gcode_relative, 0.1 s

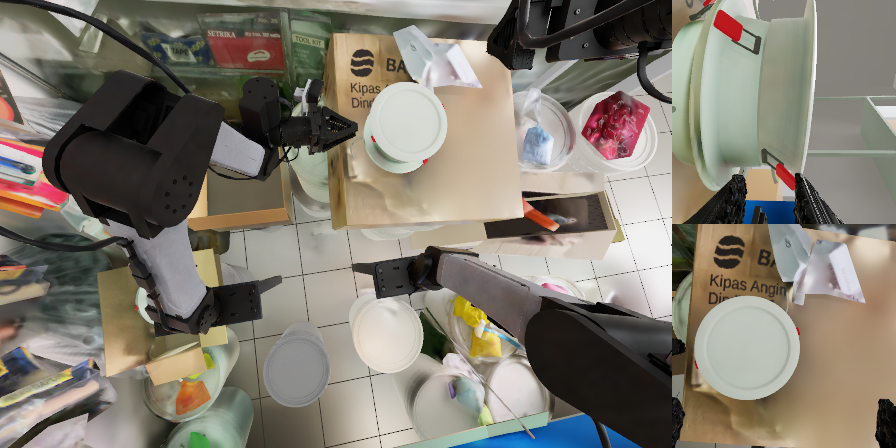R 267 -281 342, 54 -4 -84, -1 -100 4, 94. L 319 -112 85, -2 -100 -10, -8 -9 99, 26. Camera 57 -4 568, 14 -10 -98, -15 -99 8

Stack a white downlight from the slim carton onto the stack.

T2 G91 G1 X-5.2 Y21.4 Z-7.7 A4.3 B-0.1 C2.0 S26.6
